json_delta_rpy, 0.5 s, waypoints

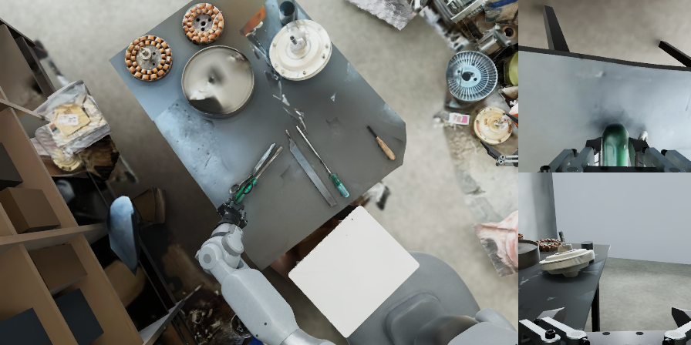R 540 -333 202, 93 24 -27, 25 -97 1, 101. L 730 350 21, 36 -33 -87, 92 29 27, 25. Camera 684 300 1266, 7 -4 -100, -51 -86 0

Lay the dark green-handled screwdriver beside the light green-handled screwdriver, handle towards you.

{"left": {"position": {"x": -48.3, "y": 10.7, "z": 6.2}, "rotation": {"roll": -0.3, "pitch": 0.5, "yaw": -0.2}, "grip": 0.00}}
